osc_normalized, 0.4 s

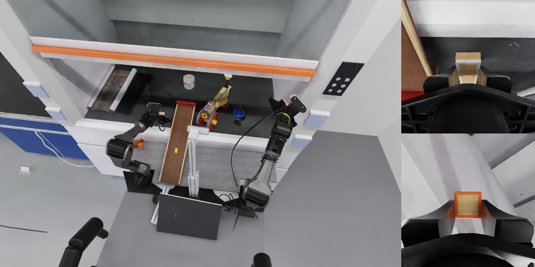R 261 -349 389, 92 -17 -34, 34 78 53, 31. L 321 280 75, 64 4 -77, -6 100 0, 31. Camera -461 -101 1108, 57 10 -82, 17 -98 1

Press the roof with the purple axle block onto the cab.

[0.000, 0.000, 0.000, 0.000, 0.000, 0.000, 0.64, 0.001, -0.004, 0.002, 0.000, 0.000, 0.000, 0.63]
